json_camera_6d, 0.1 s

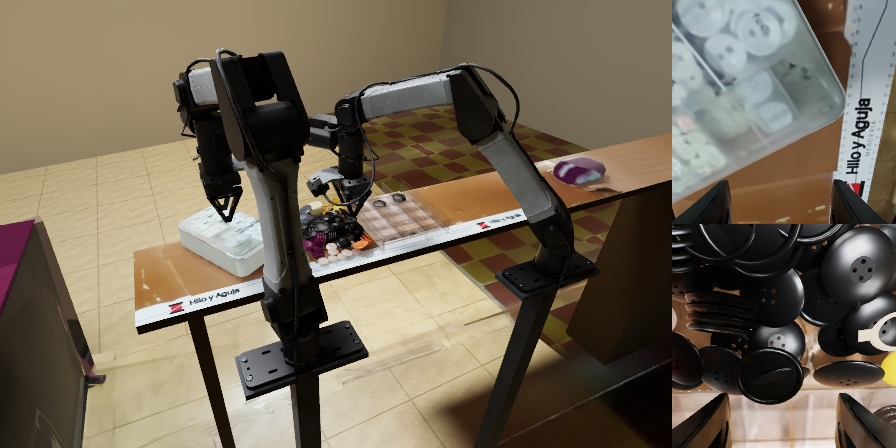R 32 -43 1007, -1 83 56, -38 -53 76, 50. L -223 -29 841, 1 84 54, 39 49 -78, 47. Camera 578, 0 -84 -55
{"right": {"position": [0.032, -0.043, 1.007], "rotation": [-0.924, 0.205, -0.323, -0.383, -0.526, 0.759], "gripper": 0.050}, "left": {"position": [-0.223, -0.029, 0.841], "rotation": [0.920, -0.215, 0.328, 0.392, 0.493, -0.777], "gripper": 0.047}}

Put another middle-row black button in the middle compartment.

{"right": {"position": [0.031, -0.038, 1.006], "rotation": [-0.923, 0.205, -0.327, -0.386, -0.519, 0.763], "gripper": 0.050}, "left": {"position": [-0.223, -0.029, 0.841], "rotation": [0.920, -0.213, 0.329, 0.392, 0.493, -0.777], "gripper": 0.048}}
